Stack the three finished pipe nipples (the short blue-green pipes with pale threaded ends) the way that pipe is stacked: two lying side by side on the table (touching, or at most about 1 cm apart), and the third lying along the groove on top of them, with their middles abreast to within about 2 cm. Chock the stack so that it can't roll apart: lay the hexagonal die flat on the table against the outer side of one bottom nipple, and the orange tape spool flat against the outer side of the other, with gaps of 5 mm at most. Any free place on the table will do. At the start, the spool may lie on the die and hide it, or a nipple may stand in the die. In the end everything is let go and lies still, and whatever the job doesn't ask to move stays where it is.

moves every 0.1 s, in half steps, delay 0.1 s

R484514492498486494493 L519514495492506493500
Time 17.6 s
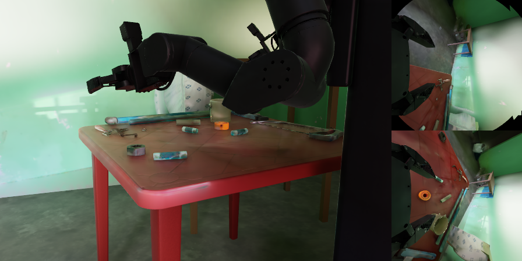C511 R535513580425558531538500592108e630501502 L433514485434528570572500569108e538504385

R467528483495472486493 L537528489485512487500
R460534480495466484494 L545532486481516485500e470484457
R458532482498464484500 L546532485479516486500e463484458
R458534482499464483500 L542532483477516487500
R459534483499464483500 L545530486479516486500
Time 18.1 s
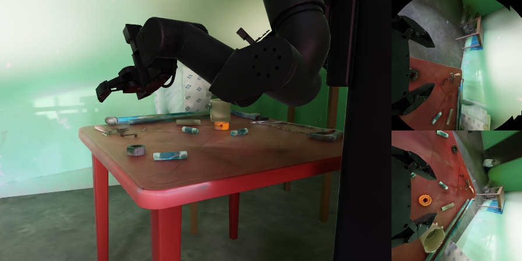C511 R528519576426566513517500599101e633497518 L442521483445544571579500561108e533502378

R458534482499464483500 L542528486480514487500
R459534483502466483500 L540526487479514489500
R460534480502466483500 L543528487479516489500
R460534480502464483500 L544526492479518489500
R459532483505464484500 L546530490477516490500
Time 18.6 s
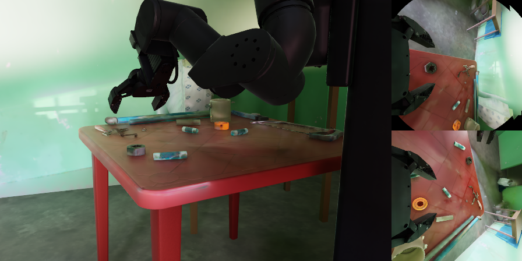C511 R517529570438578489483500599101e628489541 L455532479463565566588500548108e524500375

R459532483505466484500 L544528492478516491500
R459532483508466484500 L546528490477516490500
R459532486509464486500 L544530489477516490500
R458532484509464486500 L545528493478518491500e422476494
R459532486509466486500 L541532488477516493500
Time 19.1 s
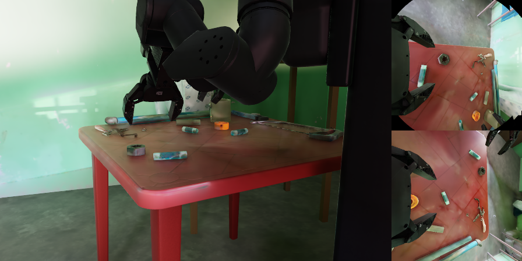C511 R507538565455586476453500588101e616481556 L467540476480581556594499535108e513499377

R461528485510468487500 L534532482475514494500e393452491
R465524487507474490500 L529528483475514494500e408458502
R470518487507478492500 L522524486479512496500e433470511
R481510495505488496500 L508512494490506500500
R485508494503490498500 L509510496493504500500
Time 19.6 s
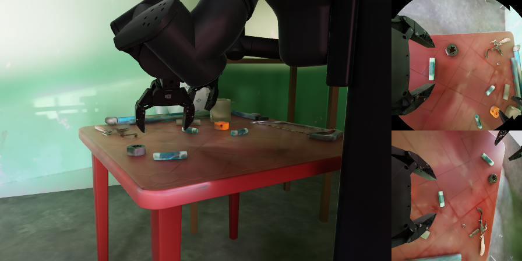C511 R500544562470592474435500576101e602479561 L476546473489590543597499525108e495492377

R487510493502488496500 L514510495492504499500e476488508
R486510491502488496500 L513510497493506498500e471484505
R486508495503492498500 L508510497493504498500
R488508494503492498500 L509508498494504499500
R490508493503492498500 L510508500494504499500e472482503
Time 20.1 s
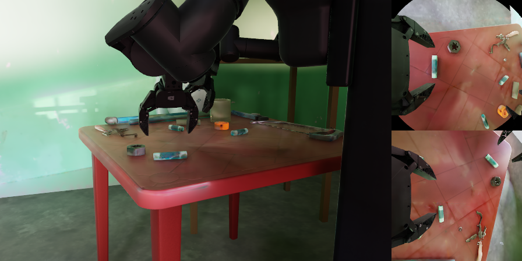C511 R497547561475593474428500569101e597479562 L479549471492593537598500522108e490490378

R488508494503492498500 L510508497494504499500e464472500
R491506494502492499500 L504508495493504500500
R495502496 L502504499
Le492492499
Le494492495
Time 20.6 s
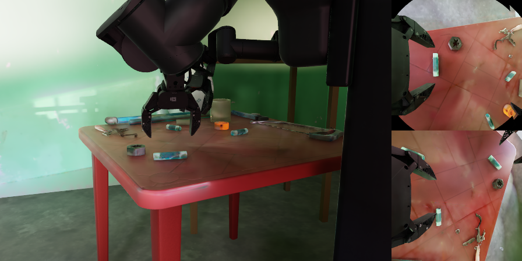C511 R495548560477594474425500566101e594479562 L481550471494594533598500519108e486487380

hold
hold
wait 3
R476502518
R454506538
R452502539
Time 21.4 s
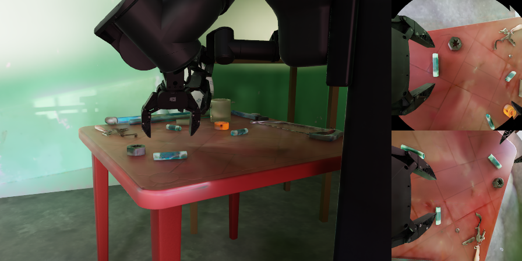C511 R493549562478594474424500565101e591479561 L481550471494594533598500519108e485486379

R455506540
R450512543
R447516546502500499500
R465536530
R484558512
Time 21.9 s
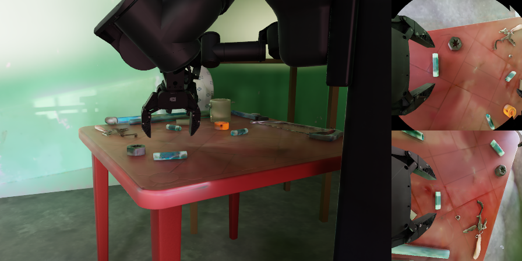C511 R482551572478594474424500565101e577477560 L481550471494594533598500519108e485486379

R500558503
R502542499
R502522499
R503512500
R503506500500500500460
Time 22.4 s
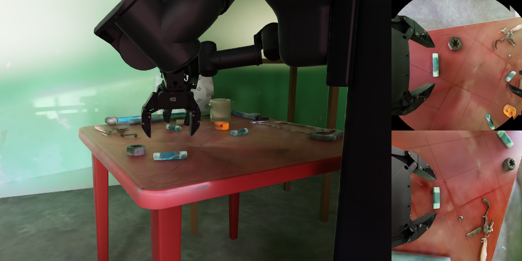C511 R479561573478594474424500565101e572479557 L481550471494594533598500519108e485486379

R502504499500500500460
R502502499500500500460
R502502499500500500460
R502502499500500500460
R500502500500500500460
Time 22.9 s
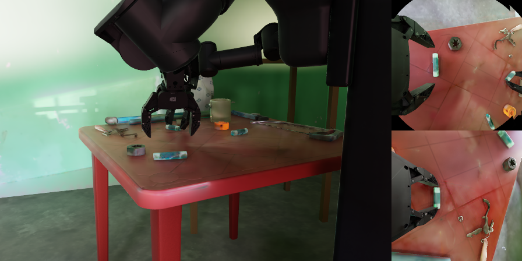C511 R479562573478594474424500565068e572479557 L481550471494594533598500519108e485486379

R500502500500500500460
R502474499
R502446499
R500440477500494503490
R503452455501490502490
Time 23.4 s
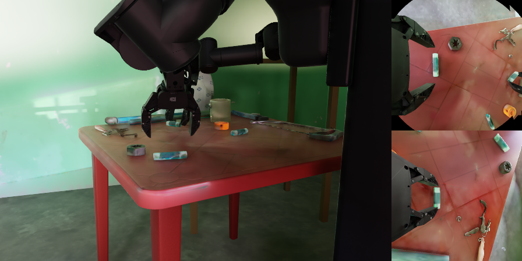C511 R480556571479594474423500564069e574479558 L481550471494594533598500519108e485486379

R506468445500488500490
R508486441500486500490
R511500436500486500490
R511508426499484498490
R508506451499490498490
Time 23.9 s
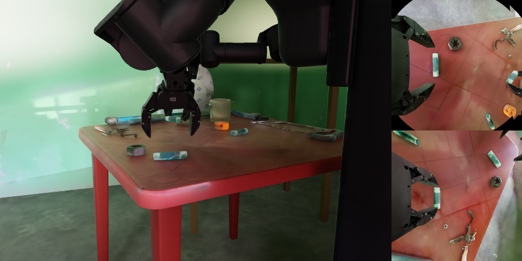C511 R481551558480594472417499556069e578480558 L481550471494594533598500519108e485486379

R505504451500490500490
R508504438500486500490
R510506427500484500490
R506504448500490500490
R504502456499490498490
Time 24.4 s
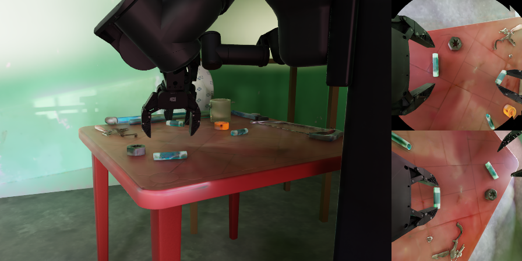C511 R483552543484594470411500546069e579482556 L481550471494594533598500519108e485486379

R504502462499492498490
R504502462500492500490
R504502469500494500490
R503502475498494501490
R503500480
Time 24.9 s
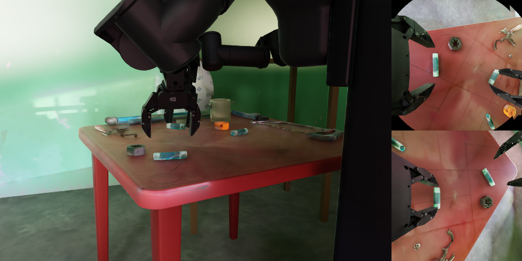C511 R484553535486594469409500541069e579484555 L481550471494594533598500519108e485486379

R502500483
R501500484500496500490
R501500484
R501500484
R499498488500498500490
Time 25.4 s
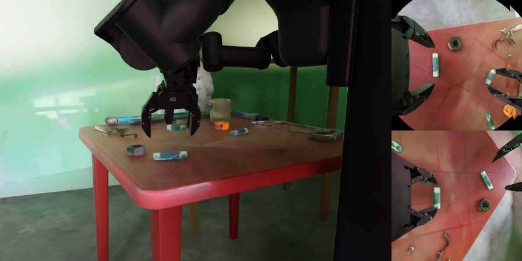C511 R485553531487594468407500538069e579485554 L481550471494594533598500519108e485486379

R500500493
hold
hold
hold
R500510500500500500504 L500526497500498500500
R500522500 L499554496500496500500
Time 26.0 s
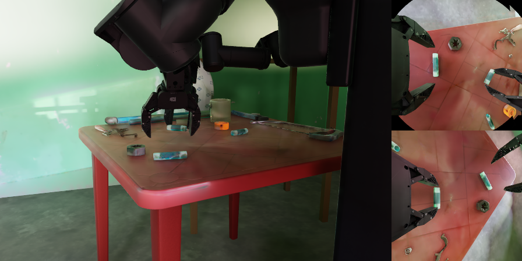C511 R485554530487594468407500537069e579485554 L480551471493594534598500519108e485486379

R500530500 L507560492e501488482
R502530499 L508554494e491482484
R502524499 L500540493
R502522499 L502528496
R500516500 L500516497
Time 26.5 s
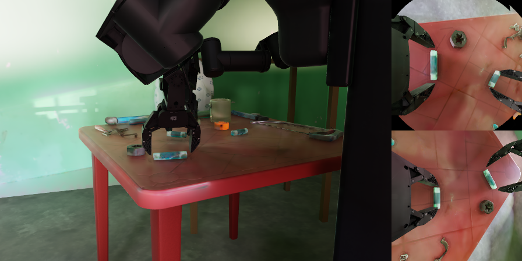C511 R484560530487594468407500537069e579486552 L480563471493594534598500520108e485485377

R500514500 L500510497
R500508500500500500515 L500506497500498500494e490490497
R502504499500500500515 L500504497500498500494e490488497
R502502499500500500513 L498502497500500500488
R500502500500500500506 L497502500500500500488
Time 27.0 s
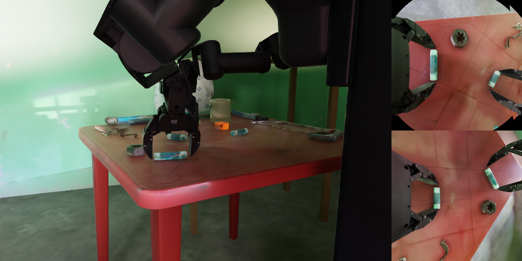C511 R485562530487594468407500537080e579487552 L481564470493594534598499521103e484483376

L497502500498500501488
L500500500500500500488
L498498501502500499488
L499500498500500500488
L502500499500500500494
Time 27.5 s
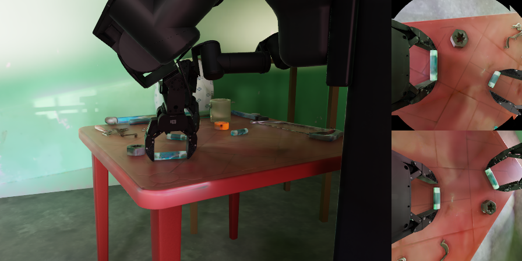C511 R485562530487594468407500537083e579487552 L480564470493594534598499521092e484483376

L503502500500500500494
R500470500 L503480500500500500494
R500442500 L501456502500500500504
R507428520501496502505 L496452518501506502500
R521434537501492502505 L490458533501510502500
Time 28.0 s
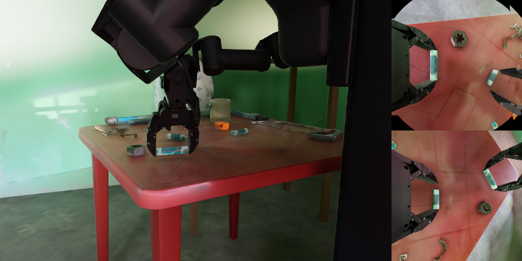C511 R485556529488594468407501536084e580486553 L481560470494594533598499520092e483483377

R526444543501492502500 L494464538501510502500e464488538
R533466550501488502500 L491476544501512502500e458482544
R544486557501486502500 L492488549500516503500
R551496567502486499500 L494490555501516502500
R535498546502492499500 L496492538500510500500
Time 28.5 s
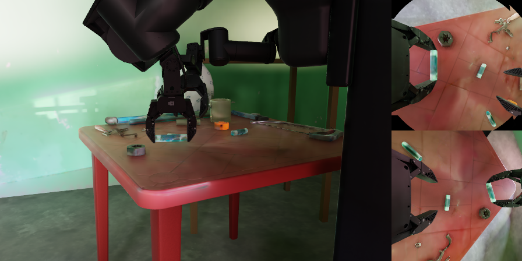C511 R494547539491594467403500525088e587480560 L481554481498594534600499509092e476482387

R532498546500492500500 L495498539500512500500e468478540
R543498550500486500500 L498502550500516500500e460470550
R554500567502488499500 L491502557501518504500
R535498546502492499500 L493500540500512503500
R535498546502492499500e518474517 L498500540500514500500
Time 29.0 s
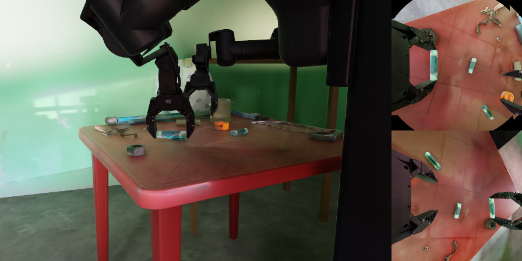C511 R504547551495594466401500514088e594475564 L481554492502594534600499496092e470479399

R542496551500486500500e519470518 L498502550500516500500e473470551
R552496568502486499500 L498502560501518502500e472464562
R535496546502492499500 L492500539500512503500
R534498544502492499500 L494500538500512503500
R540496550500486500500 L496504548498516501500
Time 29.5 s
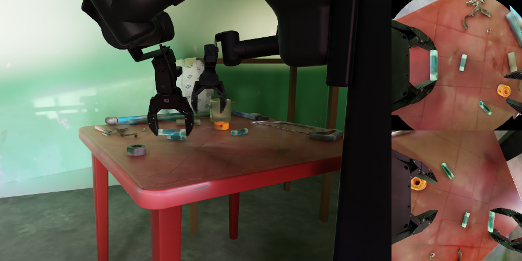C511 R513547561499594466400500504088e598470567 L481554503506594534599499485092e465474410

R547496562502488499500 L498502557501518502500
R534496547502492499500 L494500542501512502500
R528496537500492500500 L494502532501510502500e491474534
R526496533500492500500 L496502531500510500500e491474534
R526498533502494499500 L495500526500508503500
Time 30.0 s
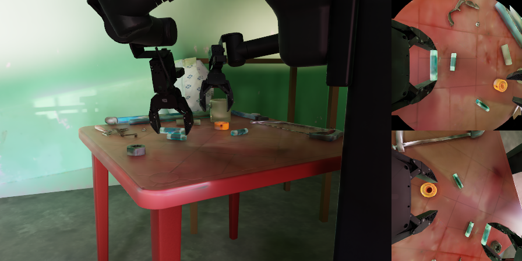C511 R522546571503594466400500491088e598468569 L481555514511594533596499471092e463469421

R521496527 L495500524500506503500
R517496522500496500500e499482508 L499500518500506500500
R513496520e496482508 L495500516
R510496520 L495500514500504500500
R509496516500498500500 L498500514
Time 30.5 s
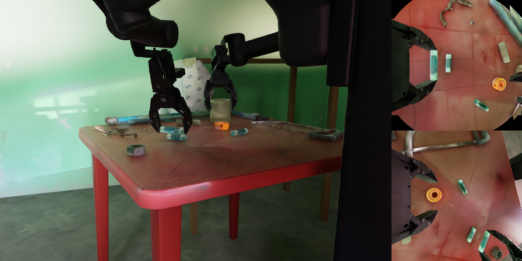C511 R526546576504594466401500487088e598465570 L481556519512594532594499467092e463467426

R511498514 L497498512501504502500
R508498514502498499500 L499498511
R504498509 L497500510
R502496506 L498500507
hold
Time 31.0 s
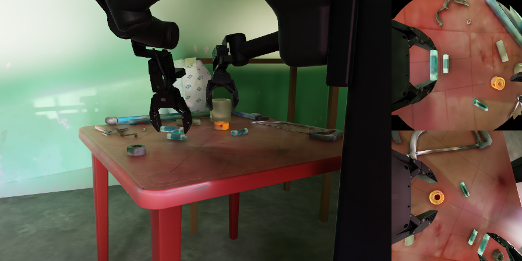C511 R528546579505594466401500486088e597465570 L481556521513594532593499464092e463466429

hold
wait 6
R500528500 L499510506500502500490
R501556502 L500522513
R500568497 L501528512
R502562496 L502530509
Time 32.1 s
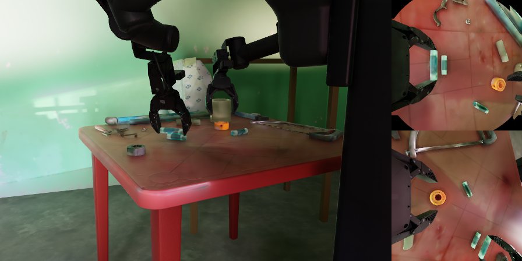C511 R528550580505594467401500486088e595466569 L480557523513594532593500464092e464466430

R501544494 L504528505
R502530496 L504524505
R499518496 L505520504
R500512497 L504516502
R498506497498498501460 L504510499499498498514
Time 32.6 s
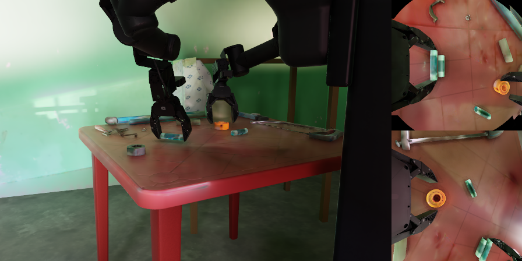C511 R529560580505594467401500486088e590470567 L480563525513594532593500464092e466469433

R499504498498498501460 L503506498499498498514
R496502498500500500460 L502502499500500500512
R499502498500500500460 L500502497500500500506
R500502497500500500460 L502502499
R502502499500500500460
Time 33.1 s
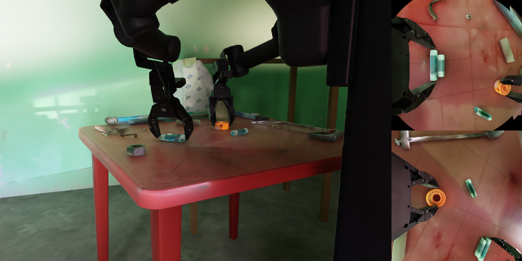C511 R528560580505594466401500485058e590470567 L481564525513594532593500464105e466469433

R500502500500500500460
hold
R500474500 L500474500
R500448500 L500448500
R474438479501510502490 L484422489501494502477
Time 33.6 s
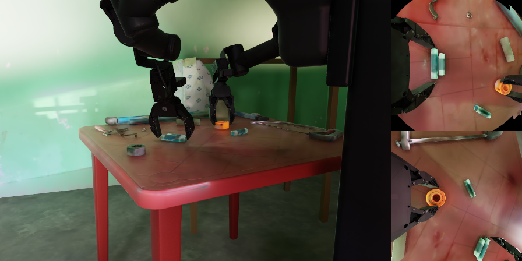C511 R529558579506594466401500485058e591469567 L482562524513594531593499464105e466468432

R450444458500520500490 L475412474501488502477
R442468441498518501490 L463440458501482502481
R446492446501518502490 L461472452503480500491
R447502447500518500490 L462494441500478500500
R465500464498510501490 L479496463500486500500
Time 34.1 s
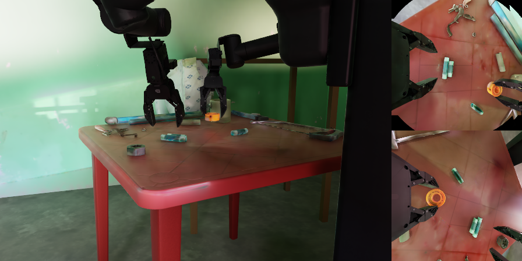C511 R518550571500594467400501500058e597468569 L475549517509594533597500475082e462465423

R462500464500510503490 L480494465500486500500
R454502460500518500490 L472494451500482500500
R442500441498518501490 L460496438500476500500
R462500461500510503490 L476496463500486500500
R464500462500510503490 L476496463499486498500e494484462
